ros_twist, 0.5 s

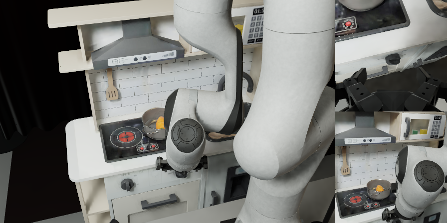R 271 123 3, 51 -13 -85, -24 -97 1, 85. Camera -401 340 738, 78 -20 -60, -26 -97 -1

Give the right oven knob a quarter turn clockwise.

finished: true
